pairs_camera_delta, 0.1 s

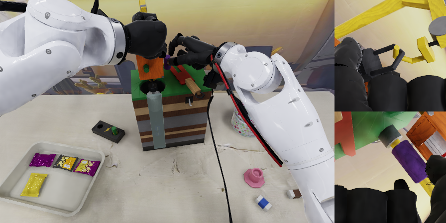R 10 -153 583, -91 24 33, -6 73 -68, 30, tips -34 -125 207, -20 -154 204, -30 -119 117, -5 -123 123, 0 -119 94. L -49 -187 508, -12 -31 94, 99 -14 8, 32, tips -9 120 220, -2 155 209, -11 112 130, -3 124 111, 16 121 105. Camera 673, -4 -69 -72

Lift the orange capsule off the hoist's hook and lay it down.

R: position x=-13 y=+3 z=+6 rotation rx=-0.1 ry=+0.2 rz=+0.1 grip=-1 | L: position x=+0 y=-2 z=+4 rotation rx=+0.1 ry=-0.4 rz=+0.3 grip=+1
